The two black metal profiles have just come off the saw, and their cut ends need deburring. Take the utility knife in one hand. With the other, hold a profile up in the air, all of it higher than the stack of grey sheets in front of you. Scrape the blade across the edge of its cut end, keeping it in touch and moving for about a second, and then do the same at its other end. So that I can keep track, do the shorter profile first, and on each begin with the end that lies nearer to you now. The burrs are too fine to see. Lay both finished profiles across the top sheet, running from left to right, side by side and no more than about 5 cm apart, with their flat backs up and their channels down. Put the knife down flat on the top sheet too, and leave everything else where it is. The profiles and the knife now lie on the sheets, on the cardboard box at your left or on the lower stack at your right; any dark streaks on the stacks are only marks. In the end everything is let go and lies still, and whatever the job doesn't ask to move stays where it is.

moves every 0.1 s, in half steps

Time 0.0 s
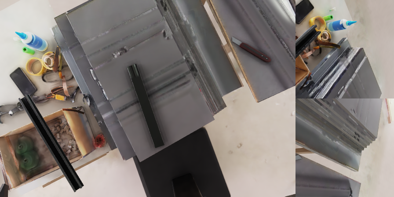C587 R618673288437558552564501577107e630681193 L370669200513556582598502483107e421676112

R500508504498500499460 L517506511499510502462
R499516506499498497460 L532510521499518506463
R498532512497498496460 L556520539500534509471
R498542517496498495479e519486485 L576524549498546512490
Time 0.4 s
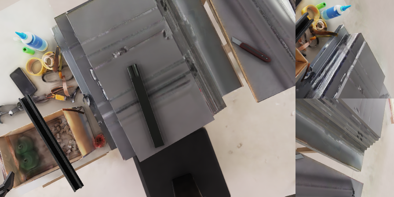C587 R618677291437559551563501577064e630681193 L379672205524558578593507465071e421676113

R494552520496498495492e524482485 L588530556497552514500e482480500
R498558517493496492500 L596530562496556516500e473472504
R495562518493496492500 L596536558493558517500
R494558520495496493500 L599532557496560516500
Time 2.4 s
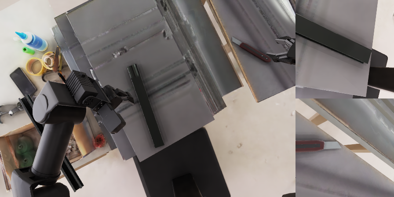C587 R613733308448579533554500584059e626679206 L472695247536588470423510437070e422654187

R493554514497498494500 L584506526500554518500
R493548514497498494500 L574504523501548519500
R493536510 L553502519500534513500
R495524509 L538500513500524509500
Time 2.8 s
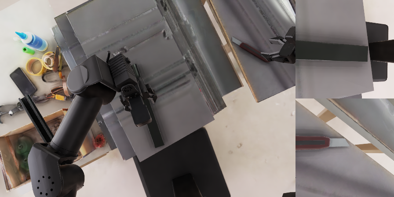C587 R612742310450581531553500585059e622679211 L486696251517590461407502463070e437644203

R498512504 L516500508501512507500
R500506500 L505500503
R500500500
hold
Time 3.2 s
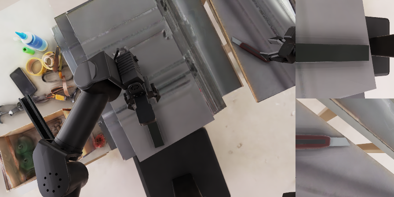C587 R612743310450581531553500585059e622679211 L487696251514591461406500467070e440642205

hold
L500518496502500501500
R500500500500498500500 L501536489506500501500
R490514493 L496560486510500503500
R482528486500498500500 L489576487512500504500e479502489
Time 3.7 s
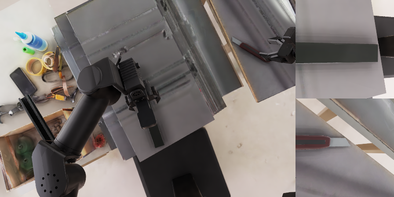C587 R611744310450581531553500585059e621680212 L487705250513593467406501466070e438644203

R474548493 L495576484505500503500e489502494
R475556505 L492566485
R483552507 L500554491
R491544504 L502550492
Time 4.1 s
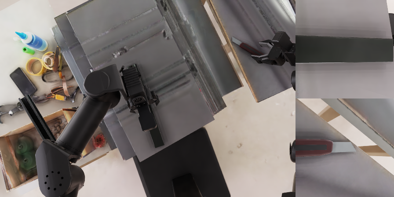C587 R607755310450581531552500585059e617681214 L486718248511594468406500467070e438647203

R497532501 L503538495
R497526501 L502530496
R499512502500498500460 L501516498500500500460
R498506499500500500460 L501506498500500500460
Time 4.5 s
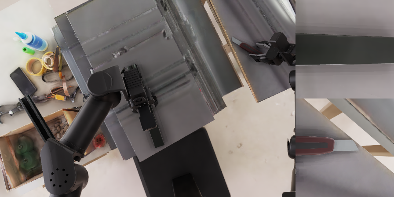C587 R607757311449580531552499586039e615680217 L486722248511594468406500467049e439649203

R501508494498500499465 L503502499500500500466
R502510492498500499483 L501502498500500500485
R502512492498500499488 L501502498500500500488
R502512492496500498488 L501502498500500500488e501490503
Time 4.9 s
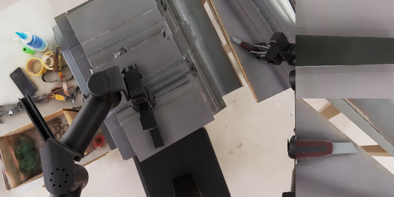C587 R606757311449580531551499586026e615680217 L487722248512594468406501467037e439649203

R505498491496500498488 L500488500500500500488e495484502
R505482491 L498474499
R504462493 L501452503
R502444501 L500440504
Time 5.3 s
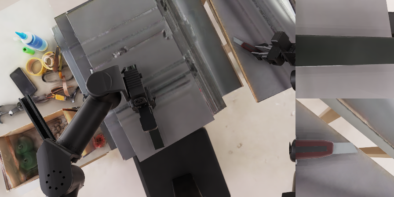C587 R607753310450581529552501586026e617681214 L487717247511594467406499467037e437646203

R501450503 L501446507
R502462501 L500456504
R503480499 L501476503
R502490501 L501488503
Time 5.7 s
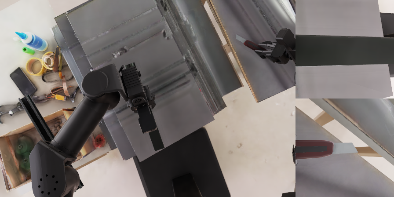C587 R607746310450581530551500586026e620681212 L486711247511594468406500467037e435642203

L502494501
L501494503
L503494504
L503494504
L502496501
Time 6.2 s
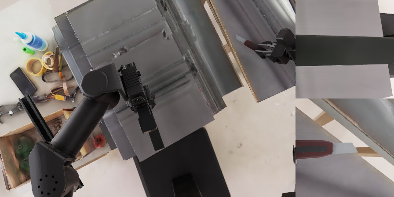C587 R607746310450581530551500586026e620681211 L486710248511594468406500467037e435642202

hold
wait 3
R485486494503494499490 L494494508503494499490
R472472490504486500490 L488488519505486498490
R448452479509476500490 L476478533509476500490
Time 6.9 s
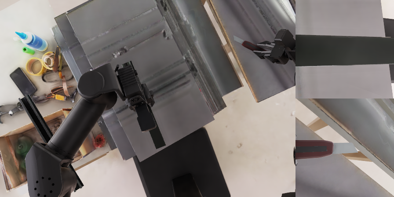C587 R602742308448580528545498589026e621681209 L485709250514595471408502460037e433641201

R431438473512468499490 L469470542512468499490
R413430463513462498490 L463464548514462499490
R406428460513460498490 L461464552514460499490
R397430455514458499490 L464466551514460499490
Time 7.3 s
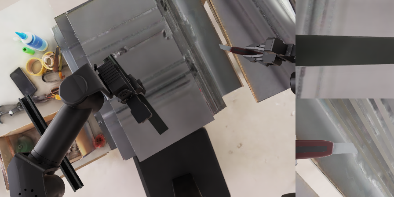C587 R587728302442579522523490597026e624682205 L480703258521596483420507440037e427637198

R395434454513458500490 L467468550514460499490
R393440450512460499490 L469472547514462499490
R390442451513462498490 L471474546514462499490
R387446449513462498490 L473476542514462499490
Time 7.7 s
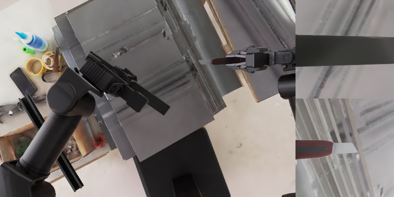C587 R562714291438578510491481598026e623682205 L473697270525597501444516419037e421634194

R388448450513462500490 L476478542513464500490
R387452449513462500490 L478482538513464500490
R383454447513462500490 L482482538514464499490
R391460449512466499490 L482486534512470499490
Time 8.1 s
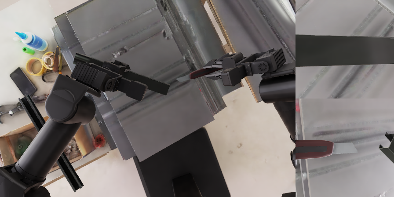C587 R540705280437577499466473590026e619682210 L469694278523596517467524409037e419633192

R402466455509470500490 L487488529510474498490e497512496
R426476468506480501490e484492530 L491492522507480499490e499514497
R448482479506486501490e493488526 L495498513505486498490
R478492491505492498490 L497500505503494499490
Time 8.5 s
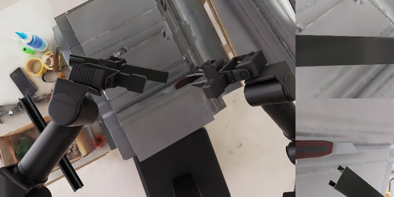C587 R527700274437577494454469583026e616681215 L468693282521595524479529407037e419635191

R490496497
hold
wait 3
R493496514
R487494525
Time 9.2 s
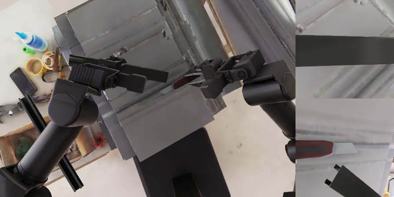C587 R525700275437578494453468582026e615681217 L467692282521595525479529407037e419635191

R486492527
R486490522
R487492520e494484524
R488492519e497484523
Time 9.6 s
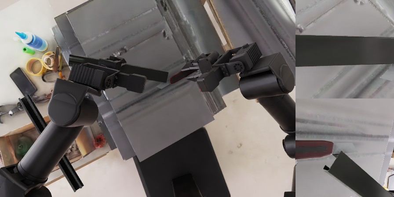C587 R523698279437578494453468582026e612679221 L467692282521595525479529407037e419635191

R501496516
R508498515
R513500514 L504502497
R513498514
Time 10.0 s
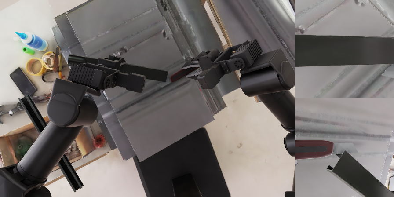C587 R524698281438578493452468582026e612678222 L467692282521594525480529407037e418635191

R513498514
R515500515e513486505
R515500515e515484506
R515500515
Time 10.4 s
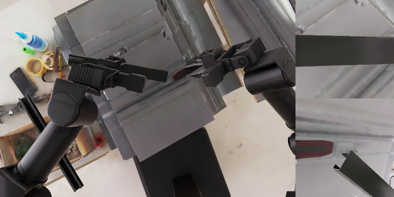C587 R526699282438578493452469582026e615676222 L467692282521594525480529407037e418635191

R513498514
R512498515
R514498516
R514498516
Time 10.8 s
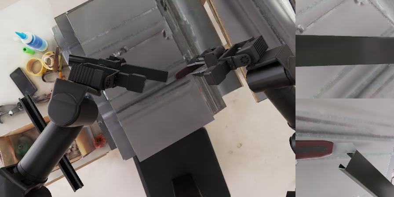C587 R528699283438578493452469582026e615676222 L467692282521594525479529407037e419635191

R504496509
R491494500
R484494496
R479494493
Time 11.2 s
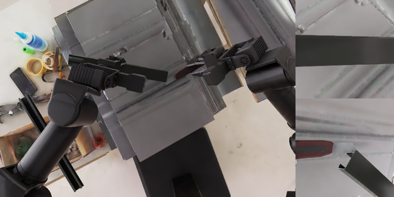C587 R527699283438578494452469582026e615676222 L467692282521595525480529407037e418635191

R479492493
R479490493e497496505
R491496484e509498496
R504502475
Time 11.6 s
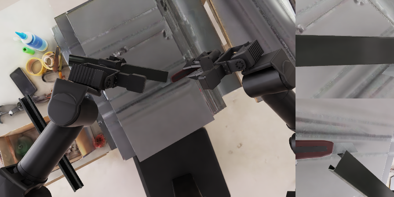C587 R524698280437578494453468582026e616676222 L468692282522595524479529407037e419635191

R513512466
R519518460497502501490 L497498505500496500490
R476514460498514504490 L516492517501480489490
R432508462500524504490 L536486526500466479490
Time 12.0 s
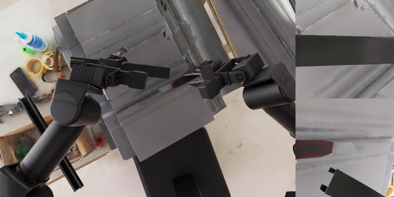C587 R523701274436577500461467586026e617679217 L470692283524594526490529405037e420636192

R398504449503526508490 L558486526499460472490
R389504448502530510490 L569486527500458470490
R385504439502530510490 L579488521499456468490
R387502440502530510490 L586490518499452468490
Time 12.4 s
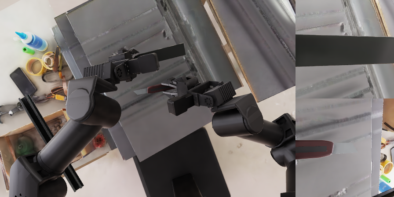C587 R502702265435573519485463592026e603688214 L483689289533587536528527408037e427642197

R397500441502528510490 L587496512498456470490
R409502445502526510490 L586498505498462470490e563572517
R433502456501518507490 L565500500499472477490e553560510
R455502465500510504490 L548502498498482483490
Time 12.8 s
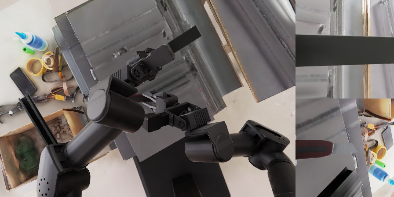C587 R487702256435569531503461592026e587694211 L497689290538581544554519418037e437653200

R480502487 L522500500499490493490
R492502494e486506488 L509500500
Re491504491
R498504499
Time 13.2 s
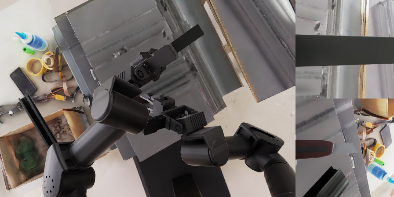C587 R485702255435569532505461592026e585695209 L500689290539581545556518419037e439655200

L497498501
L497498501
hold
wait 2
R497496514
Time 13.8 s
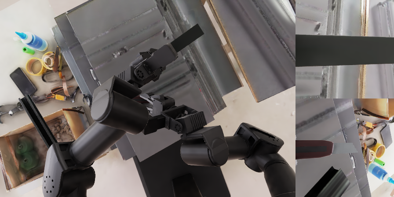C587 R485703256435569532505461592026e584695209 L500689290538581545556518419037e439655200

R493492530
R495490536
R498490530
R500492522
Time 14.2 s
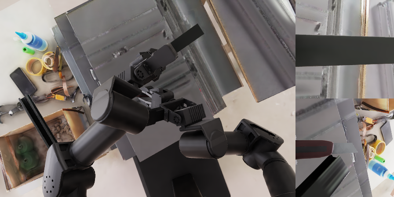C587 R484702261435569532505461592026e583694212 L500689290538581545556518419037e439655200

R500490521
R506494514
R512498511
R516500508
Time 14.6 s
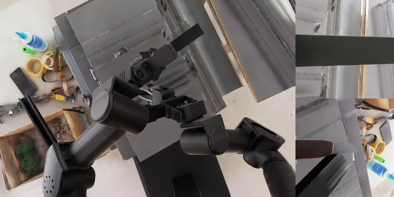C587 R485701263435569531504462592026e584693212 L499689291538580545557519420037e439655200

R519500508
R519500508
R519500508
R519500508
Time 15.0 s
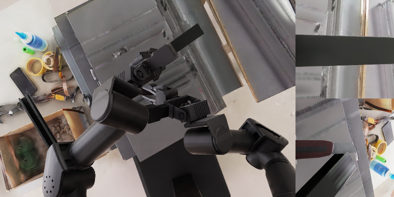C587 R488702263435569531504462593026e586694211 L499689291538581545557518420037e439655200

R519500508
R517500507
R517500507
R519500508
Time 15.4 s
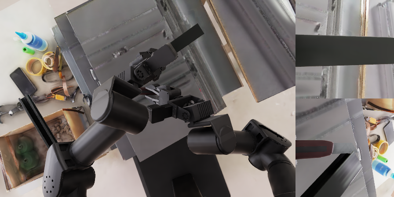C587 R490703263435569531504462593026e589694210 L500689290538581545556518420037e439655200

R519502508
R504498509
R489494508
R481490506
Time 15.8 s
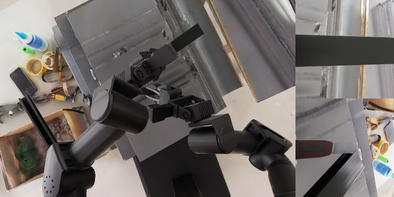C587 R490703263435569531504463593026e589694210 L499689290538581545557518420037e439655200

R479488505
R481490506
R481490506
R486496493
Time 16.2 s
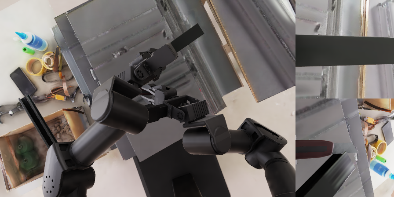C587 R486702263435569531504462592026e585694212 L499689290538581545557518420037e439655200

R491502479
R495506470
R496508469
R497508471
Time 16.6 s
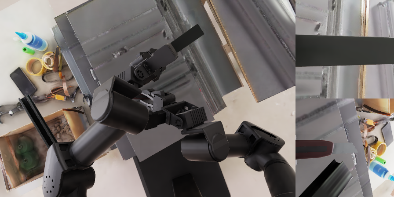C587 R485703258435569532505461592026e585695210 L500689290538581545556518419037e439655200

R498508470e495512475
R498506478e494508481
R498504487
hold
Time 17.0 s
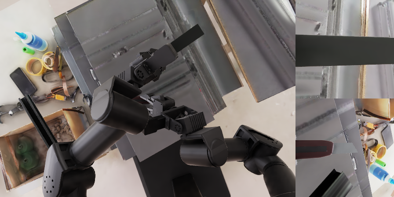C587 R485704255435569532505461592026e584696207 L500689290538581545556518419037e439655200

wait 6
L488514501495506502490
L475528500491510504490
L448548500485514512490
L437562496478522516490
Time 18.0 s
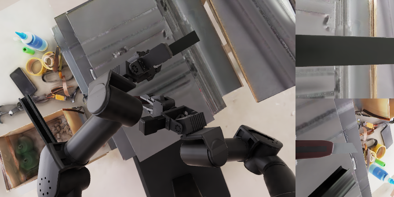C587 R485704255435569532505461592026e584696207 L495697289539586533547512412037e437652200

L421572490475524518490
L416576487474526520490
L435572491480518517490
L458564494487510511490
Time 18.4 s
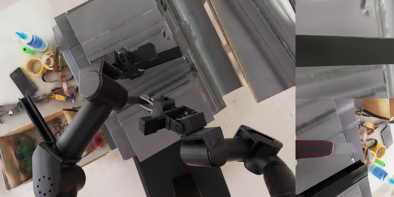C587 R485704255435569532505461592026e584696207 L481711287533594513531502405037e436647202

L488554496494506503490
L496550498
L502538496
L502528496
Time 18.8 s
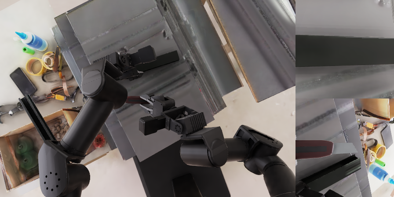C587 R485704255435569532505461592026e584696207 L480720286532594511530501404037e438650202

L503522499
L502522501
L503514499
L501506498
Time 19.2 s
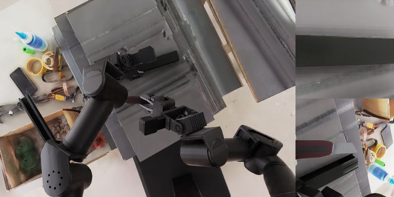C587 R485704255435569532505461592026e584696207 L480722287532594511529501404037e439651202

L502506496499500502514
L502506496499500502512
L502504496500500500509
hold
